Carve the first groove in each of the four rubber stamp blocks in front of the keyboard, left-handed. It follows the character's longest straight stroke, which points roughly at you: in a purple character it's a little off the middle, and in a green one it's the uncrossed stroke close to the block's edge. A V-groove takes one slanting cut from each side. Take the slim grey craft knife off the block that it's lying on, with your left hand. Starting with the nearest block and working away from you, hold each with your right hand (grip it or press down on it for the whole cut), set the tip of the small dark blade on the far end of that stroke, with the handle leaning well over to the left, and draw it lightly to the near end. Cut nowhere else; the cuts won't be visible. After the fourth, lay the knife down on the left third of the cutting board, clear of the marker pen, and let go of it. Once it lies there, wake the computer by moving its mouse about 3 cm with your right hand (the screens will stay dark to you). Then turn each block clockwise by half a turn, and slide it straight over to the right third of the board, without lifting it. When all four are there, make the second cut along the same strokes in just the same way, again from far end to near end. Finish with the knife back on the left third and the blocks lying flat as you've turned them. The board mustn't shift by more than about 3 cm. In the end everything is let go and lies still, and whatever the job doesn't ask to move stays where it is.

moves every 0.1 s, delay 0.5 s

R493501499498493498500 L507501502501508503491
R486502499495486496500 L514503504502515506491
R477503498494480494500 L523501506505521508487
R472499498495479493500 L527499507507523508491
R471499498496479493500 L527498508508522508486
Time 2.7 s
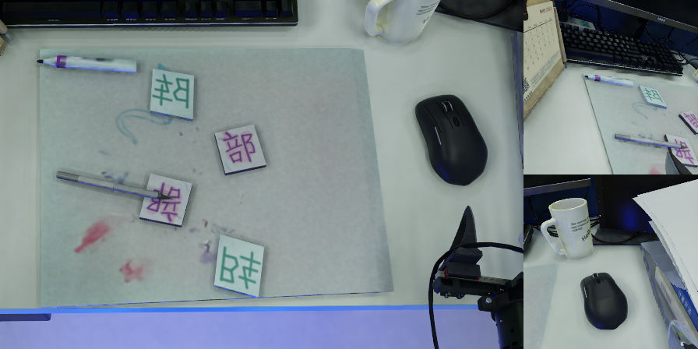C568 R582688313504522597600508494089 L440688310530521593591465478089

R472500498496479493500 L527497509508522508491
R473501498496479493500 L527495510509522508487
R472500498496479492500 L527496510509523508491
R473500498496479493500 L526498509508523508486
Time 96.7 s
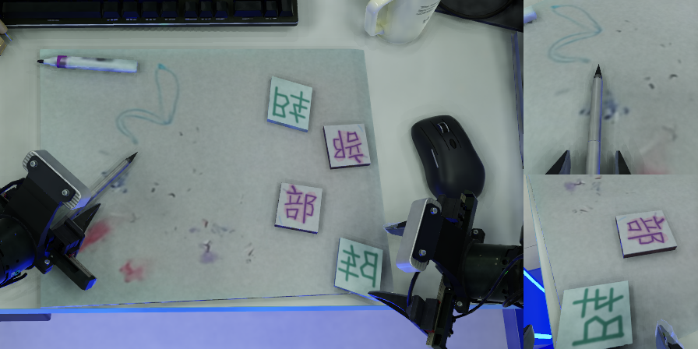C568 R553711306425563522529501596074 L471718326557549566575501434027

L499503499499500501493
L499490499
L499476499
L503474498503505505493
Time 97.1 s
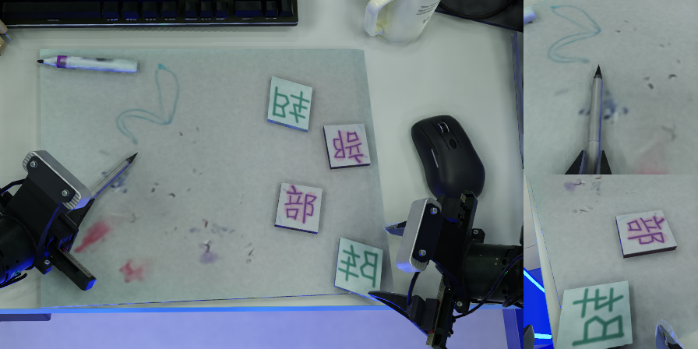C568 R553711306425563522529501596074 L471718325557549565575501434008

L506481498507511510493
L514489494509515513493
L523489492511517513493
L528488492512517513493
L527488495512515514493
L528488496512515514493
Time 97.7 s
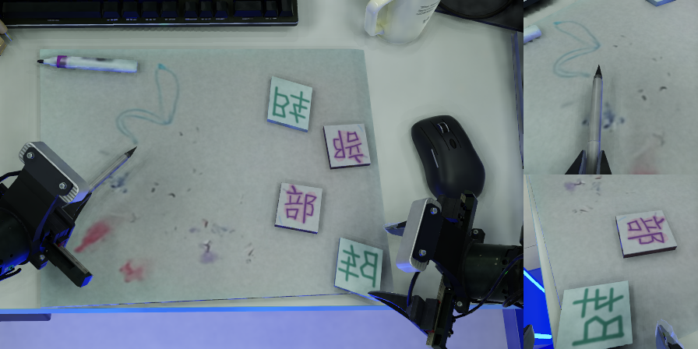C568 R553711306425563522529501596074 L472711324557552563571506430008

L528489495512515513493
L529489495512515513493
L530490495511515514493
L531490496511515514493
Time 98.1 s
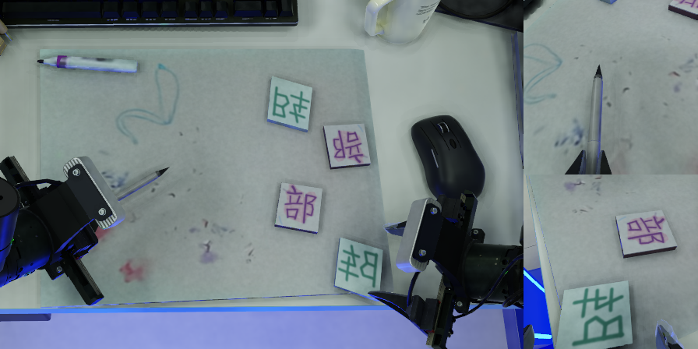C568 R553711306425563522529501596074 L481708321561556556552525418008

L531491496511515513493
L532491496511515513493
L533490496512516513493
L534490495512516513493
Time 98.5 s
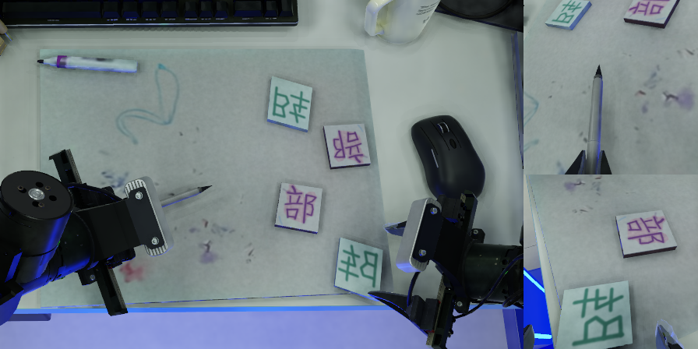C568 R553711306425563522529501596074 L492706318562560551529542414008

L535491495511515513493
L536491495511515513493
L536491495511515513493
R503500500 L536493495511516513493
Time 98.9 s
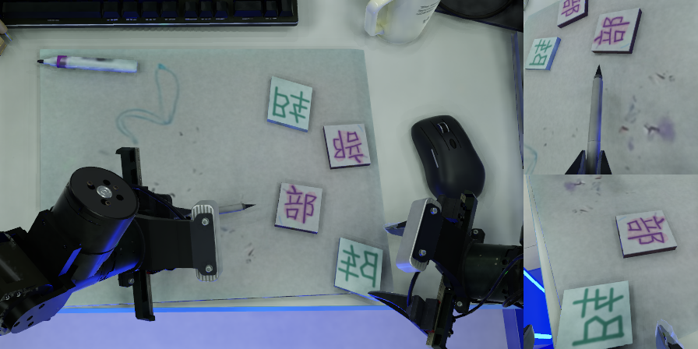C568 R553711306425563522529501596074 L504703316561565546504555417008

R505501500 L536493495511515512493
R504500500 L523495497508510508493
R501502500 L520495498507509507493
R499503500 L520495500507508507493
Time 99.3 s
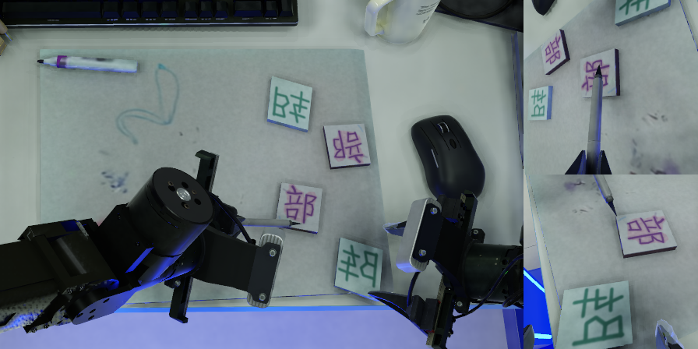C568 R553711306425563522529501596074 L517702313558570542477563426008

R499504501 L522494499507509506493
R499503501 L516495499505507505493
R498503500 L513495501505506504493
R497503500 L513495501505506504493
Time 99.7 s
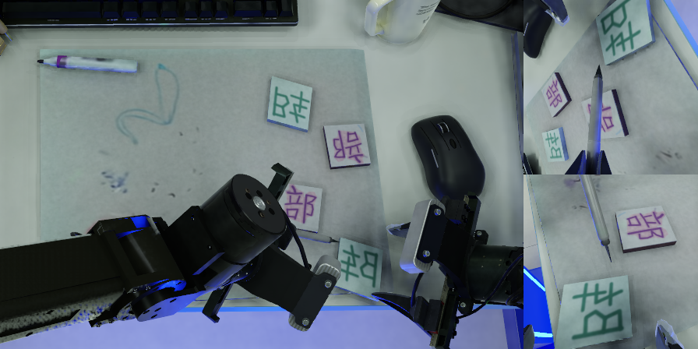C568 R554711306425563522529501596074 L527701312554574539458565436008

R497503500 L512495501505506504493
R498502500 L511495501504506504493
R498502500 L510496502504505503493
R498502500 L509495501504504502493
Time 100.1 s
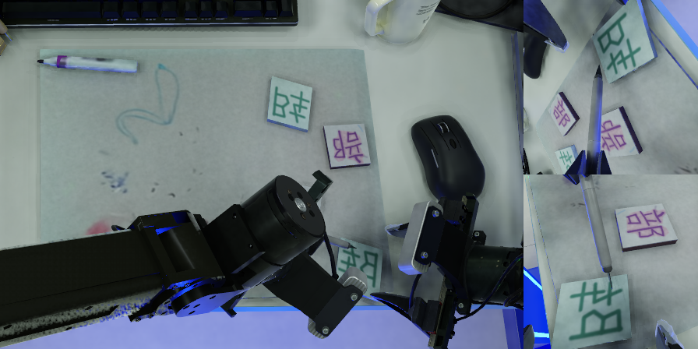C568 R554713306425563522529500596074 L533701311552576538447564444008

R498503501 L506495501503503501493
R497503501 L505494501
R498502500 L504494501
L503495501
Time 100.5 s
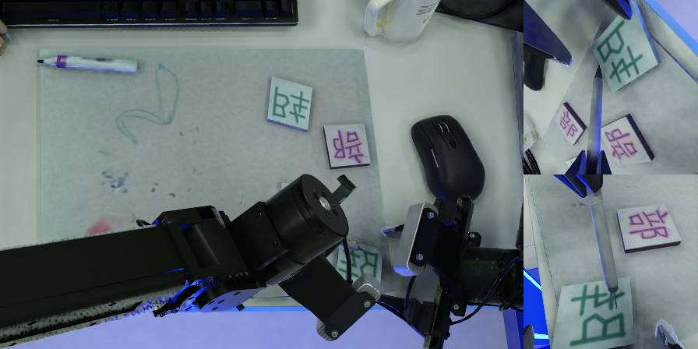C568 R553713306425562522529501596074 L536701311550578538439562451008

L503495501
L504495502
L503495501
L503496501
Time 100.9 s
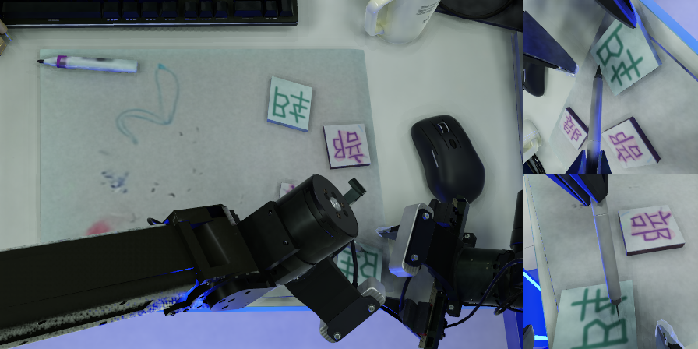C568 R552714306425562522529501596074 L537701311549579538437562453008

L502498501
L501498500
hold
hold
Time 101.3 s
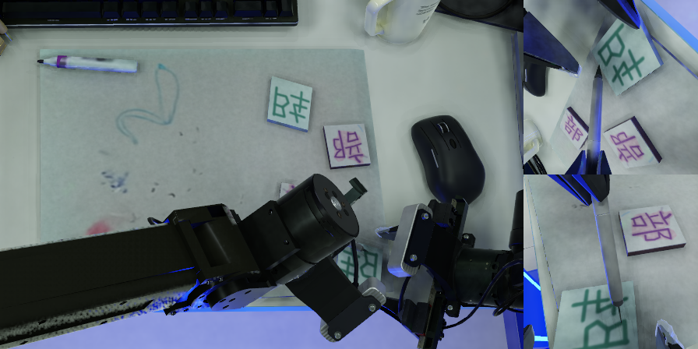C568 R552714306425562522529501596074 L537701312550578538437562454008

hold
R500506499 L501500500
R501512498 L502501500
R501514498 L503502500
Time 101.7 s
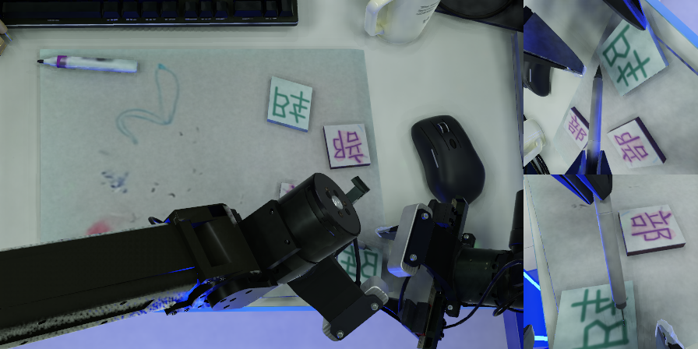C568 R552714306425562522529501596074 L538700312550578538437563454008

R501513500 L503503499
R501507501 L502503499
R501503501 L502503499
L502503500
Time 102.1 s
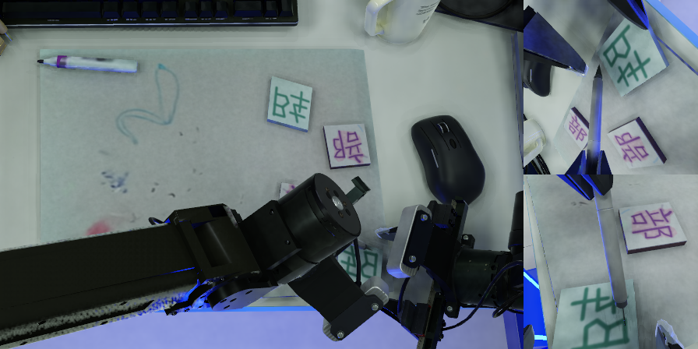C568 R552716305425563522529501596074 L538700312550578538437563454008

L503503500
L503503500
L502502500
hold
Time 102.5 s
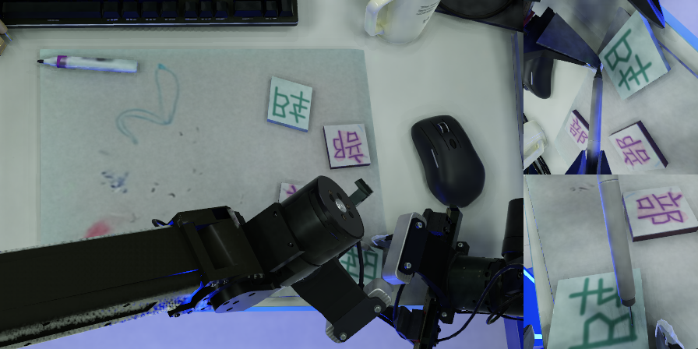C568 R552719305425563522529501596074 L538701311550577538437563455008

R500500500500500500474
R500500500500500500474
R500500500500500500485
R500500500500500500491
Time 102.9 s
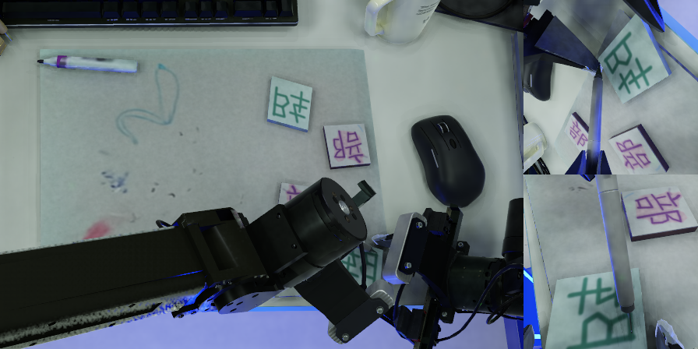C568 R552719305425563522529501596074 L539701311550578538437563455008

R500500500500500500491
R500500500500500500491
R500500503 L500501503
R500500506 L500501506
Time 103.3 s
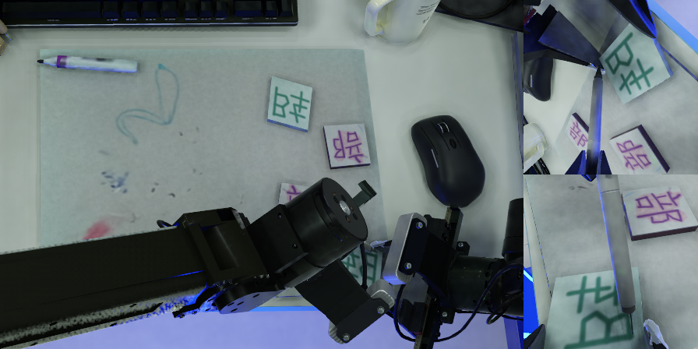C568 R552719305425563522529501596058 L539701311550577538437563455008

R501500507 L500501506
R501499508 L500500506
R501499509 L501500506
R501499506 L500501504
R500500503 L499502501
L499502499
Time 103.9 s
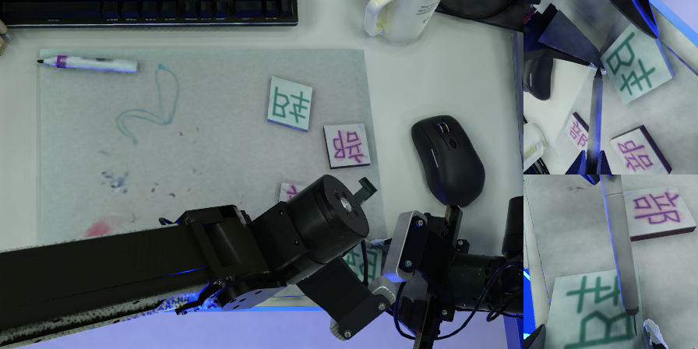C568 R552720306425562522529501596058 L540702313550577539438563454008

L499501499
L499501499
hold
hold
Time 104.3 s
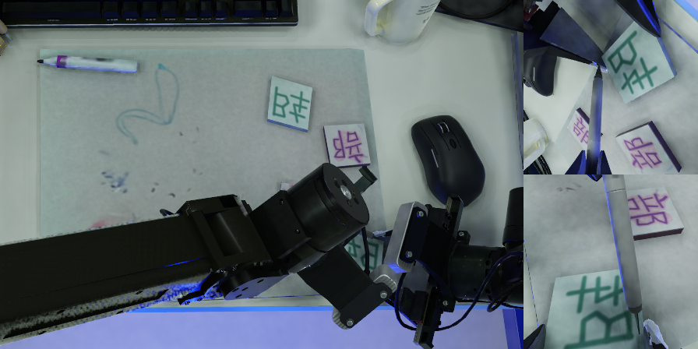C568 R553720308425563522529501596058 L540701315550577539438564454008

hold
hold
L500502499
L500503499
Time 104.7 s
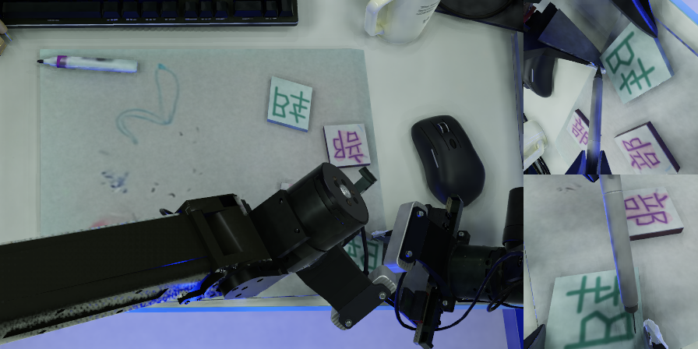C568 R553720308425563522529501596058 L540702315550577538438563454008

L500504499
L500505500
L500506500
L500508500
L500506500
L500503500
L499502497
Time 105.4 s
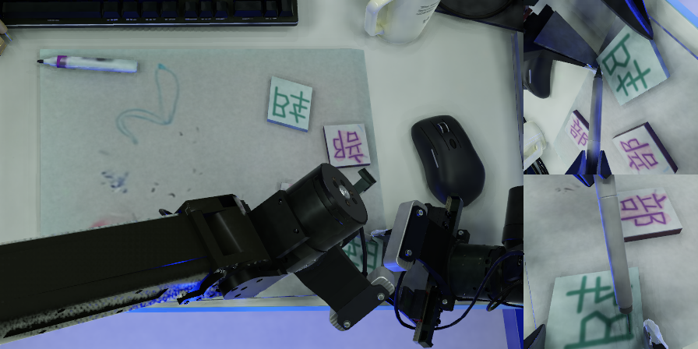C568 R553720309425563522529501596058 L540702314550578538437563454008

L499502494
L498502490
L497502485
L497502482
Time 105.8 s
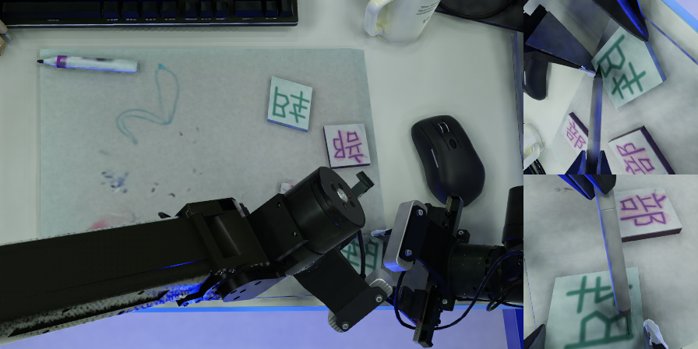C568 R553720309425563522529501596058 L540704314550577538437563454008

L497502482
L497502484
L497502484
L497502486
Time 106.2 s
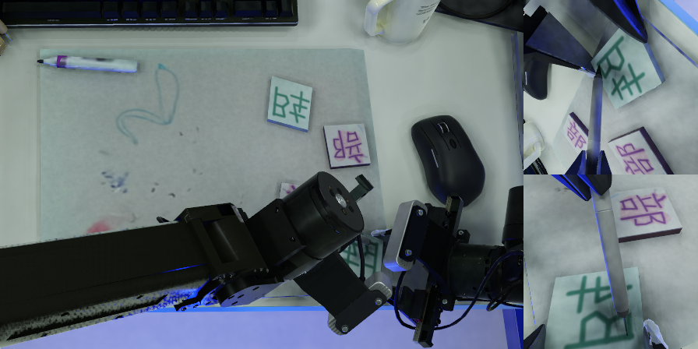C568 R553720309425563522529501596058 L539704313551577539438564455008

L497502488
L497502491
L498501493
L498496495
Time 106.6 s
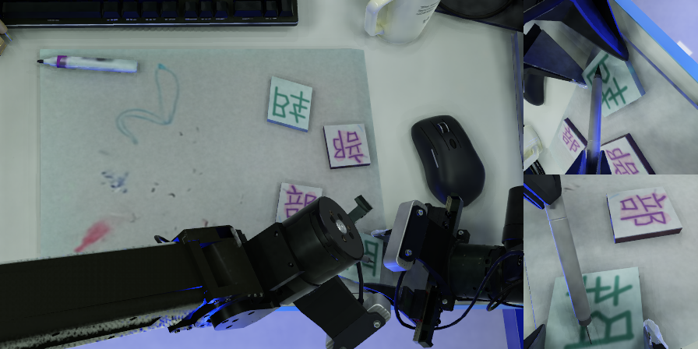C568 R553720309425563522529501596058 L539704308551577539438564455008

L498490496
L498487497
L500484499
R500499500500500500519 L500487499
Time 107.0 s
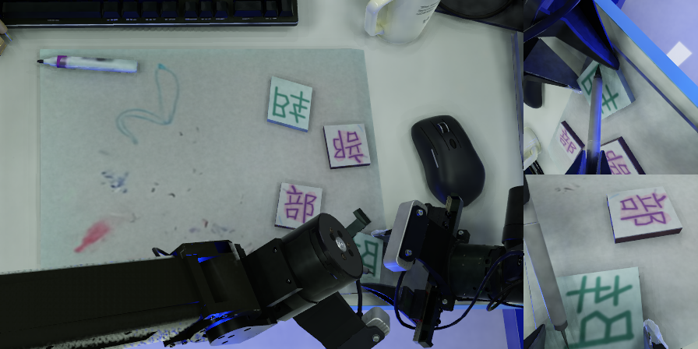C568 R553720309425563522529501596058 L539704305551577539438564455008

R500498500500500500519 L500490498
R500497500500500500514 L500493498
R500496500 L501493499
R503486500 L501493500
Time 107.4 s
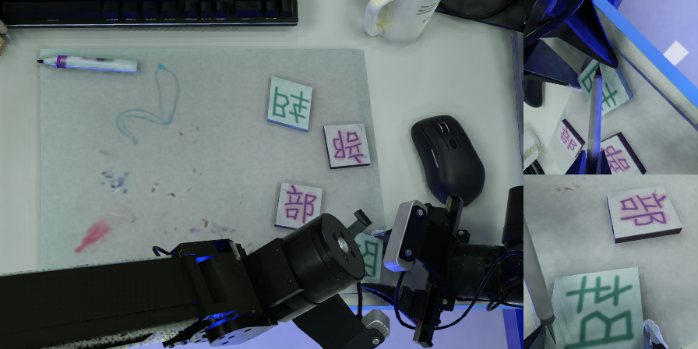C568 R553720309425563522529501596058 L538701305550578538436563455008

R506475500 L501494500
R497480507500498499500 L491495510
R485491511499495499500 L482496520500498498493
R479499517499495498500 L476497529
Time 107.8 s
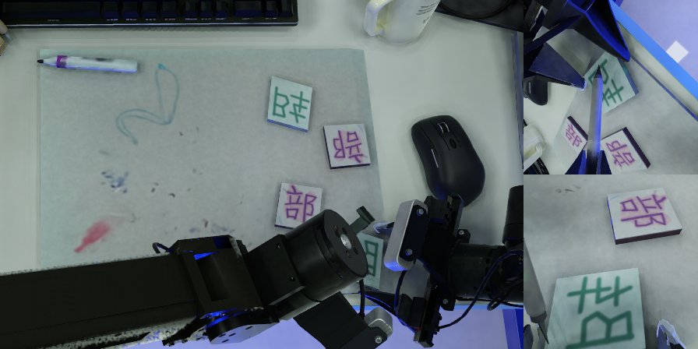C568 R553719309425563522529501596076 L538699304549578538436562455008

R480502521499496497500 L477499531
R483502519499498496500 L482499525
R485503517499498497496 L484500522
R487504516500498497500 L487501520
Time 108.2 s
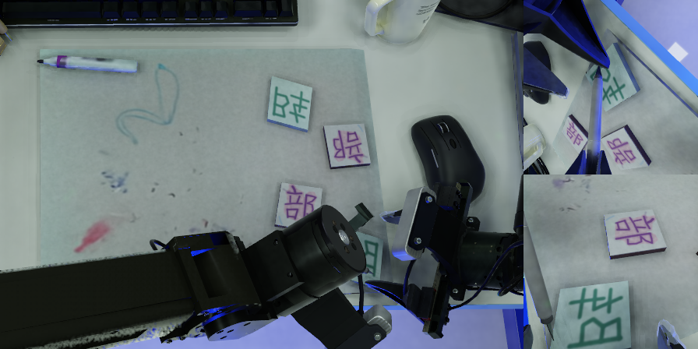C568 R551712311425563519525501597076 L535698307550578538437562454008

R489504514500498497500 L489501518
R492503512 L491500515
R496502509 L495500508
R497503508500500498500 L496500507
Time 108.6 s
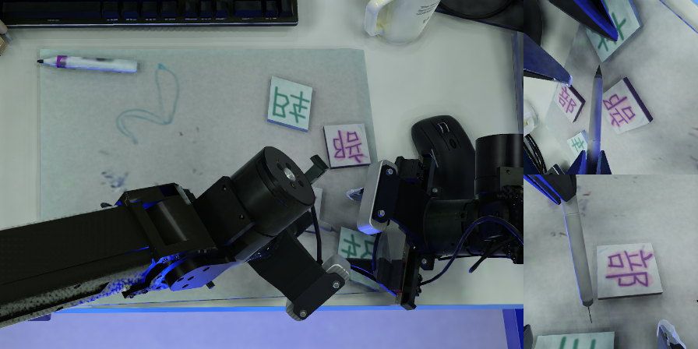C568 R543712317425565514519501598075 L526699318549578538438563452008

R496503507500499498500 L497500506500500499493
R496503507 L496501507
R497502506501499498500 L496501507
R497502506501499498500 L497501506
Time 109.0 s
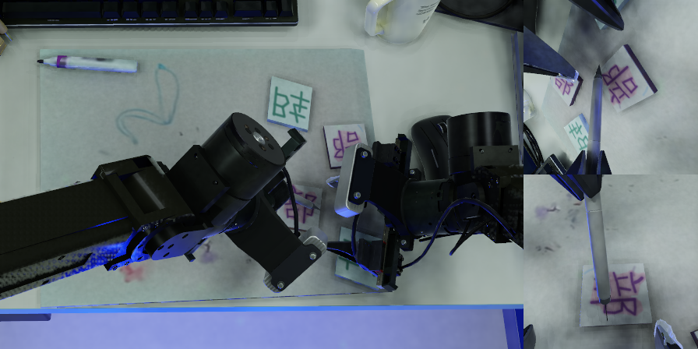C568 R539713321426566512517502599072 L522700324550578539438563453008

R497502507501499498500 L497502506
R498502506 L498503505
R500502504 L500502503
R501501502
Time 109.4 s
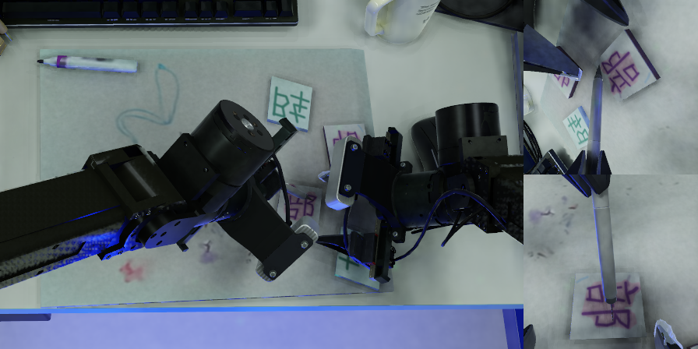C568 R537714322426567510515502599072 L521700326550577539439563452008

R502501502
R502501502
R502501502
R501501502
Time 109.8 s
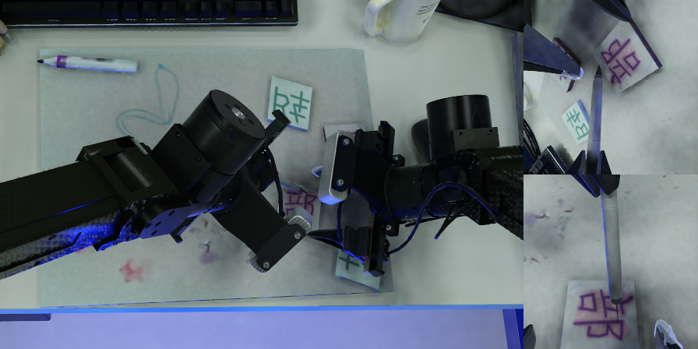C568 R536714324426567509513502599072 L519701328550578539439563452008

hold
hold
hold
hold
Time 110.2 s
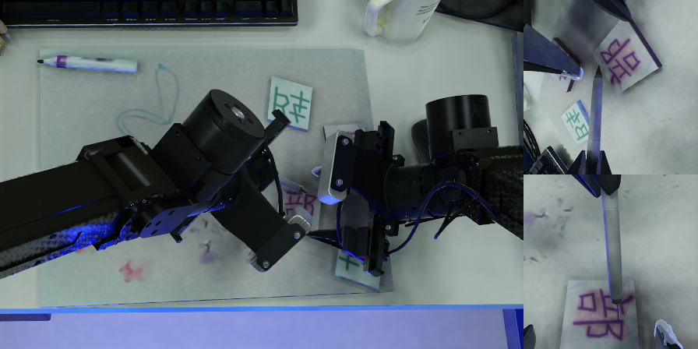C568 R536714324427567509514501599072 L520701328550577539439563452008

R498505500500499499500 L499501500
R497511500
R497514500 L499502500
R498513500 L498502500
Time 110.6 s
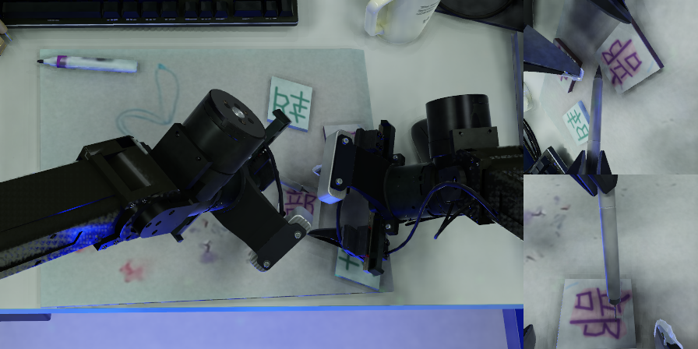C568 R536714324427568510514501599072 L520701328550577539439563453008

R499508499 L498502501
R500503500 L498502501
L499502501
L499502500
L499503500
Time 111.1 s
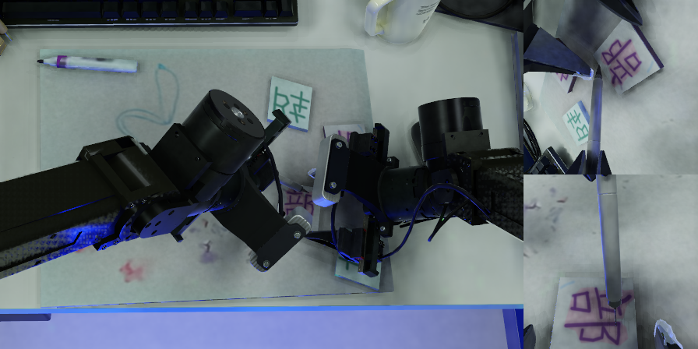C568 R535719324428568509513501599072 L520701328551577539439564453008

L499504500
R500501499500499500471 L500504500
R500500499500499500471 L500504500
R500500500500500500482 L499505500
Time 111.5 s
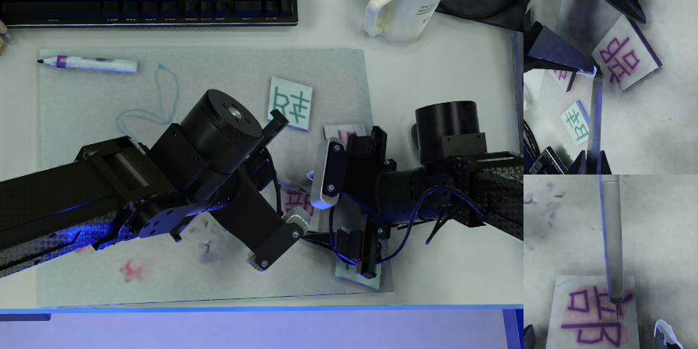C568 R535719324428568509513500599072 L519702329551577539439564453008

R500500500500500501490 L498507500
R500500500500500501490 L498505500
R499499500500499501490 L499503501
L499502498
